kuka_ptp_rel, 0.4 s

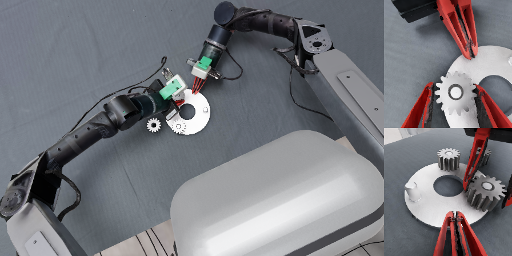R joints 11 167 -137 49 -82 -115, 399 -65 16, -55 72 -42, 79 61 1, 0. L joints -10 154 -79 28 42 5, 408 -9 25, 10 -63 -77, -99 -15 0, 42. Camera 201 46 900, 12 -6 -99, -44 -90 0

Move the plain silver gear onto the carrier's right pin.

R: PTP_REL {A1 0.01, A2 -0.01, A3 -0.06, A4 0.01, A5 -0.06, A6 -0.05}
L: PTP_REL {A1 -1.82, A2 -0.48, A3 1.34, A4 -1.37, A5 0.79, A6 -0.82}
L: GRIP(28.3)
